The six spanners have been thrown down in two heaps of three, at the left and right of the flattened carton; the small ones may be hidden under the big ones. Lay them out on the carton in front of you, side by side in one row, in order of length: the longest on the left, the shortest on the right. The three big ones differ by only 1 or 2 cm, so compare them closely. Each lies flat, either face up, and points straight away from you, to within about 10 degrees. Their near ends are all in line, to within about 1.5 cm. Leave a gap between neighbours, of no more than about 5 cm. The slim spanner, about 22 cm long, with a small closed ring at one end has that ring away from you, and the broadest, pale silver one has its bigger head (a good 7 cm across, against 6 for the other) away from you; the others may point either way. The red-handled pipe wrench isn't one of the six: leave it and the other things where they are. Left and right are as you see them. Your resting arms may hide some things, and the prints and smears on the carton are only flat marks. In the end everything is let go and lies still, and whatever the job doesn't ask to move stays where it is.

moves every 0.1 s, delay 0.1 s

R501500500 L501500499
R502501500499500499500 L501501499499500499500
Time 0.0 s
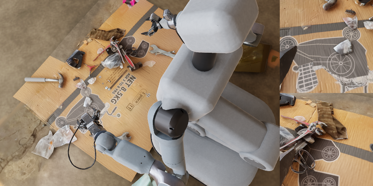C575 R500809448422559523526497597102e636741391 L417811307446559560574500567101e537749223

R505503498497500495500 L504502496496500495500
R508504498495500491500 L505501494494500492500
R509502497494500489500 L506499493493500490500
R511503497493501487500 L508500491492500488500
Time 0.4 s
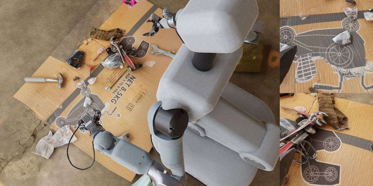C575 R503812446429568519526501597102e636739395 L419813304452568555573497568101e533747220

R511504497493502486500e496487530 L508500491491499487500e444460455
R511503498493502486500e498460561 L507500491490498487500e411425436
R513506495494501485500 L515508486485499486500e400413447
R516509495495501483500 L521513483484498484500e406419471
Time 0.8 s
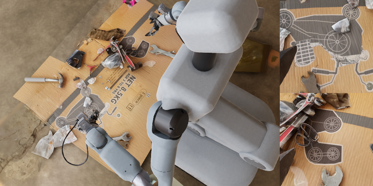C575 R508814445445582512531507595102e634730411 L421812301463581546570491571101e513733207

R516510493494503483500e472446563 L518510483484497485500e417432492
R515508496495503483500 L513507484484497487500e432448507
R516509497495504483500 L511505488486497488500
R515508499496505484500 L509504488487496489500
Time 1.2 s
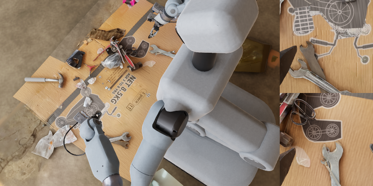C575 R515818442467594506539508592102e623710434 L428816296481595526563492577101e482708203

R508504502499502491500 L502502492492498494500
R506502503500502492500 L501501493493498496500
R509504499498504490500 L504502491492496494500
R507503502499503491500 L503501493493497495500
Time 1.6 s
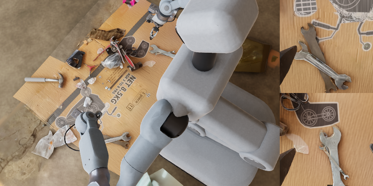C575 R520820441483598503545505589102e613702443 L431817293491599513558494581101e470701208

R505502503500502494500 L499501493494498497500
R505503501499502494500 L501502496495498497500
R506504500499503493500 L502501496495498497500
R505503502500503493500 L502501495495498497500
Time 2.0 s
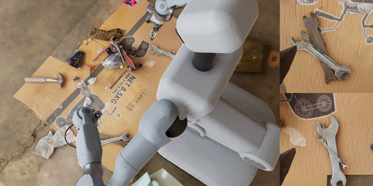C575 R523821440493600501549502587102e605699447 L432818290497600505555498584101e463698213

R503502501500502496500 L500501497497498498500
R501501502500501497500 L499501498
R502501501500501497500 L500501498498499499500
hold
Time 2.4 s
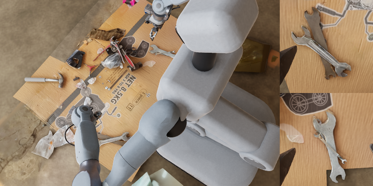C575 R524822440500600501552499586102e601698449 L433818289499600501552499585101e461697215

hold
hold
hold
hold
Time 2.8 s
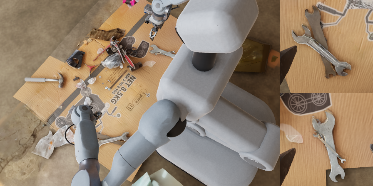C575 R524822440501600501552499586102e600698449 L433818289500600500552500585101e460697216

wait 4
R501502499500499500460 L501501500500500500460
R502503499500499500460 L502503499500499500460
R506510496499494500460 L505510495500494500460
R509517494499490500460 L510517491500489500464
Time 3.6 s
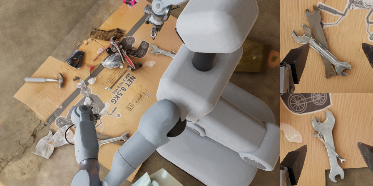C575 R524823440500600501550499587067e599698449 L433819289499600500550500586066e460697216

R515525493500487499461 L514524485499485500476
R516529491500485500474 L516527483499483500488
R519531488499484499489 L517529481499482499500
R520532488499483499500 L518530481499482499500e500504501
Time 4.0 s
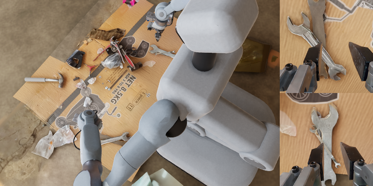C575 R529833437500600501531499595024e597699450 L438828284499600500530500596037e461699215

R519532488499483499500e485503503 L517530482499482500500e500505502
R520532488499484499500e482502504 L517530482499482500500
R518528492499485499500 L516528484499483499500
R516524493499487499500 L515524485499486499500
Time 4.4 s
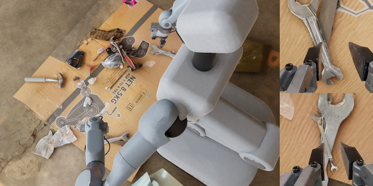C575 R536846432500600500506500600023e592701450 L444840278499600499503501600037e461701215

R512519494500490500500 L511519488500489500500
R509514495500493500500 L509515490500491500500
R507510496500495500500e487498502 L507513492499492500500
R505507497500496500500e485496503 L506510494499494500500
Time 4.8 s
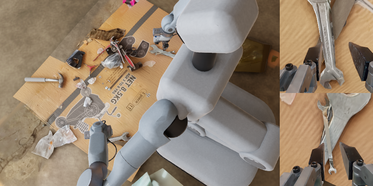C575 R540853430500600500493500600023e589703450 L448847273500600499487501599037e462704216

R505505499500497499500 L505508495500495500500
R503505500500498500500 L504507496500496500500
R501504499500498500500 L504506496500497500500
R503503498499498500500 L504506497500497500500
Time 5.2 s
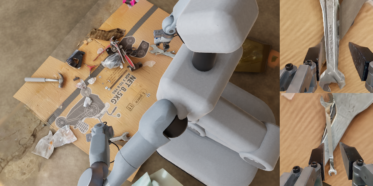C575 R541855430500600500489500599023e584703451 L450850272500600499480501598037e462705216

R502503498e490496502 L504507496500496500500
R502502500e488495502 L503506497500497500500
L502503497
hold
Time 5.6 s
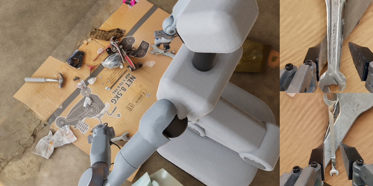C575 R542856429500600499487501599023e582702451 L451852271500600499476501597037e462706216

hold
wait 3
R501503500501499500500
R502506500503499500500
R503505499
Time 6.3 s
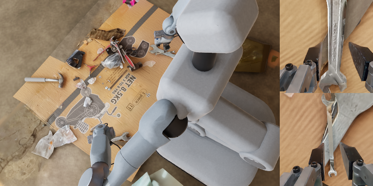C575 R541857430500600500487499599023e581702451 L451852270500600499476501597037e462706216

R503505498
R501506499501500500500e489501500
R502507500e487501500
R502507500
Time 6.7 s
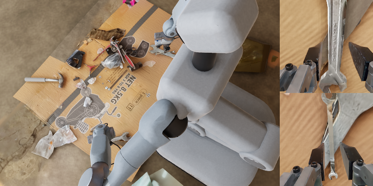C575 R542859429499600502487498599023e579704451 L451852270500600499476501597037e462706216

R502504502
R502505500
R502507499
R502505499
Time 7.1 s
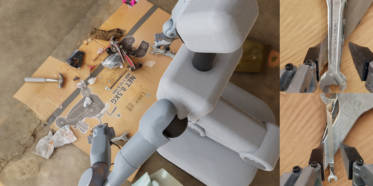C575 R542861430500600503487497599023e577704451 L451852270500600499476501597037e462706216

R501503500
R500502500e491499500
R500503499e490499500
R501503501
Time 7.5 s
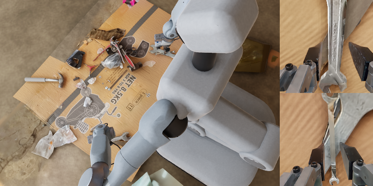C575 R542862429500600502487498599023e575705451 L451852270500600499476501597037e462706216

R502503501
R501503500
R500500500
hold
R500499500
hold
R500501500500500500487
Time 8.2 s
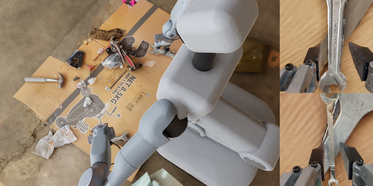C575 R542863430500600503487497599023e573705451 L451852270500600499476501597037e462706216

R501502499500500500487
R501502499500500500481
R501502500500500500487
R501501501500500500493
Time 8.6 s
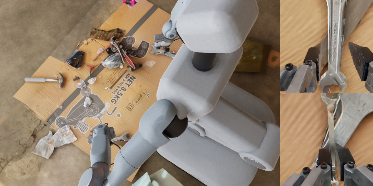C575 R542863429500600502487498599008e573705451 L451852270500600499476501597037e462706216

R501501501500500500493
R501495501500500500493
R501490501
R500480500
R500473498
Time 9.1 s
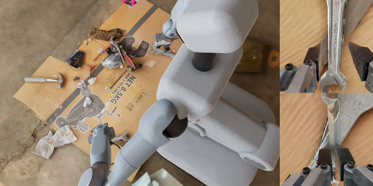C575 R542860430500600503487497599008e575703451 L451852270500600499476501597037e462706216

R499472498
R499474497e509479503
R499484497e503487502
R500494497
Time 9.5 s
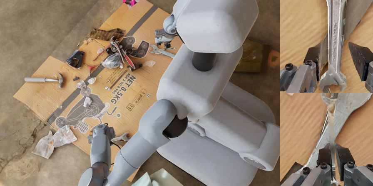C575 R542851430499600503487497599008e580696453 L451852270500600499476501597037e462706216

R502499498
R502500499
R502500499
hold
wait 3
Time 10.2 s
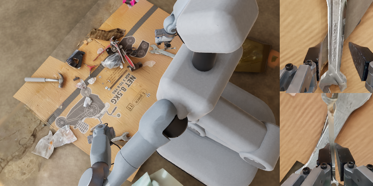C575 R542850430500600502487498599008e580695453 L451852270500600499476501597037e462706216

hold
R499500498
R498499496500501500493
R495499488500504500493
R492499480500506500493
R489499470499508500493e486507499
R487499465499510501493e485509499
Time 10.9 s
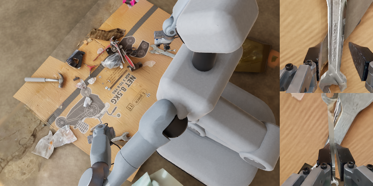C575 R540849423500600503497497600008e577698452 L451852270500600499476501597037e462706216

R486499464499510501493
R487499463499510500493
R485499463499510501493
R486500462498510501493
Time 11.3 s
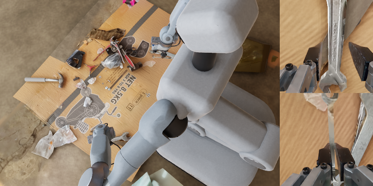C575 R536849411500600502510497599008e572702451 L451852270500600499476501597037e462706216

R487500463499511500493
R486500464499511500493
R486500462499510501493e493524492
R487500464499510500493e494525491
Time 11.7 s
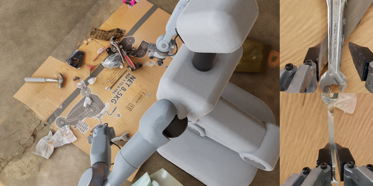C575 R531849397500600502526498596008e567709449 L451852270500600499476501597037e462706216

R487500461498511500493
R485500463499511501493
R487502465499511500493
R488504465499510500493
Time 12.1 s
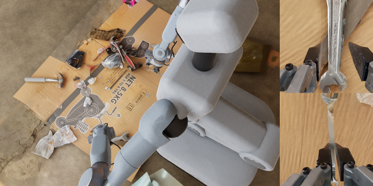C575 R526849383501600501542499591008e563719445 L451852270500600499476501597037e462706216

R490514475499508500493
R493522482499506500493e497525485
R497527494501504500493e501523486
R499528497
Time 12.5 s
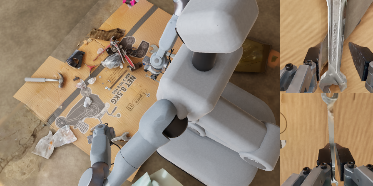C575 R523855373500600499550501586008e559727439 L451852270500600499476501597037e462706216

R499524500
R499518502
R500512502
R500509501
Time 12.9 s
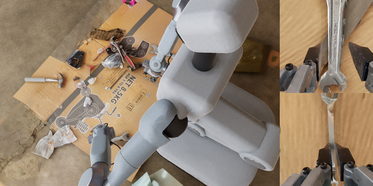C575 R523863372500600500551500586008e558732436 L451852270500600499476501597037e462706216

R500506501
R500504501
R500502501500500500516
R500502500500500500516
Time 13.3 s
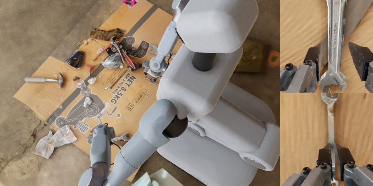C575 R522865373500600500551500586009e558733435 L451852270500600499476501597037e462706216

R500502500500500500513
hold
R500496500
R500492500
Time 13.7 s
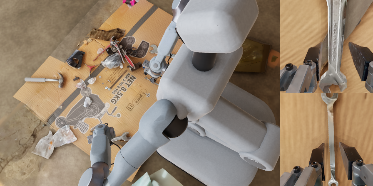C575 R523865373500600500551500586023e558733435 L451852270500600499476501597037e462706216

R500479500
R499469500
R497465498e513489510
R496466497e513491508
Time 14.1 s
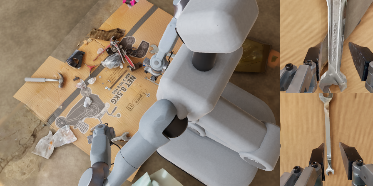C575 R523857373501600500551499586023e560730438 L451852270500600499476501597037e462706216

R498478496
R498489496
R499496499
R499498500
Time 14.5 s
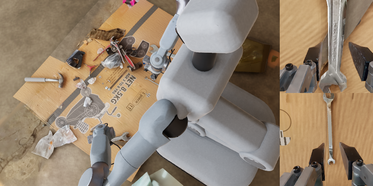C575 R523850372501600500551500586023e563727440 L451852270500600499476501597037e462706216

R499498500
hold
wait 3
L500503501499500500500
L501506501497500499500
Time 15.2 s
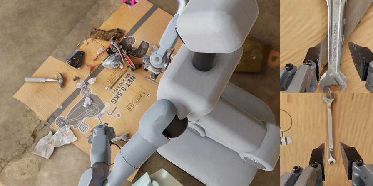C575 R523849372500600499551500586023e563727440 L451852270500600498476502597037e462706217

L501505501
L499505501
L498506500
L499505500
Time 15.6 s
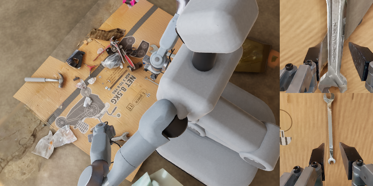C575 R523849372500600499551500586023e563727440 L451854271501600496476504597037e462708218

L500505499499500500500
L501507499
L501505499
L500505498
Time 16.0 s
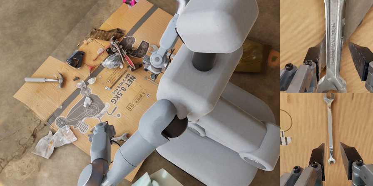C575 R523849372500600499551500586023e563727440 L452856271501600496476504597037e461710219

L499507499
L500506499
L500504499
L499503499
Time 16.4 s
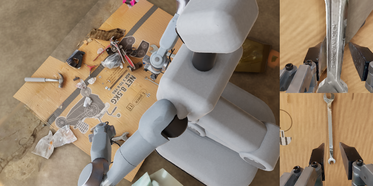C575 R523849372500600499551500586023e563727440 L452858271501600495476505597037e461711220

L499503500
L500503499
L501504500
L500504499
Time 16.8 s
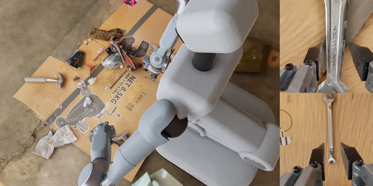C575 R523849372500600499551500586023e563727440 L451859271501600495476505597037e461712221

L500503499
L500500500
hold
L500499500
hold
L500500500500500500491
L499501499500500500491
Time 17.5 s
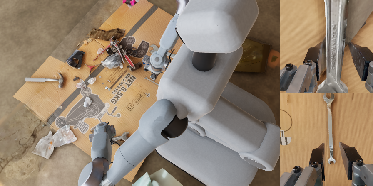C575 R523849372500600499551500586023e563727440 L452859271501600496476505597035e461712221

L499501499500500500466
L500501499500500500471
L500501500500500500477
L500501500500500500477
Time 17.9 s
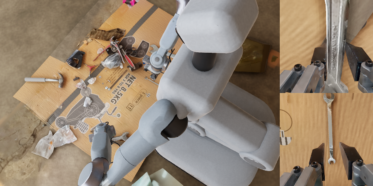C575 R523849372500600499551500586023e563727440 L452859271501600495476505597024e461712220

L500496500500500500477
L500490500
L500479500
L498472503
L498471505
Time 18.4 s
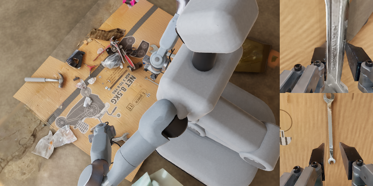C575 R523849372500600499551500586023e563727440 L452854270501600494476506597024e462709218

L498472506
L499483505
L499494505
L500498504
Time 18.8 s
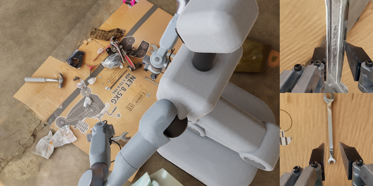C575 R523849372500600499551500586023e563727440 L452846270501600495476505597024e463703215

L499499503
L499499503
L499499502
L499499502
L499499502
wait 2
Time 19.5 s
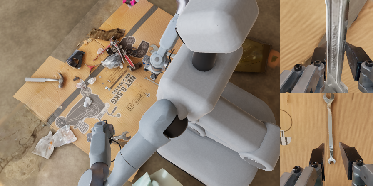C575 R523849372500600499551500586023e563727440 L452846271501600495476505597024e463703215

hold
hold
R501500502500500500519 L501500501
R501500504500500500519 L502500503
R505500511500499500514 L506500511500503500490
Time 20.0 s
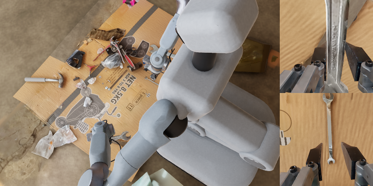C575 R523849373500600500552500586033e564727441 L452846271501600495476505597024e462704216

R508501518 L510500518500505500490
R513501527501498499500 L515500527500507499490
R514500531 L518500529500508499490
R515500533500498500500 L518500532501509499490
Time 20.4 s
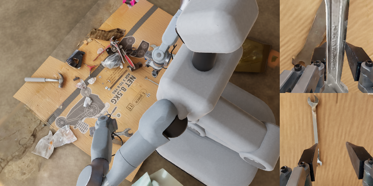C575 R526849381501600500550500587042e569722443 L456846279501600495483505598024e461707219

R515500533500498500500e528485508 L519500531500509499490
R516501533501498500500e528487506 L519500531500508499490
R515501532501498500500 L519500532501508499490e499521515
R515501533 L518501531500508500490e500522516
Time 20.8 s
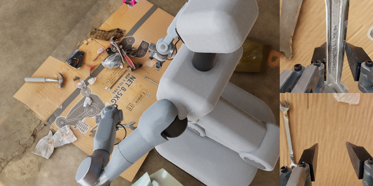C575 R532849395500600500547500588042e579716447 L463846293501600495495505600024e458714226

R515501535501498499500 L520501532500508499490
R516501536 L521500533501509499490
R516501536501498500500 L518500531500509499490
R516503536e523489500 L519501530500508499490
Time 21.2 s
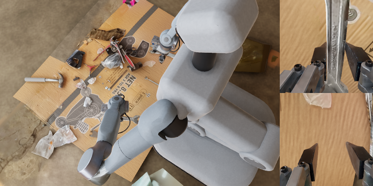C575 R537849408500600501544499590042e587709449 L470846306501600495507505600024e457722234

R516504535501498499500e520491499 L517501531500508500490
R515508534 L517501529500508500490e502521524
R514512534501499500500 L517501531500508499490e503521524
R513515528 L519501531500508499490
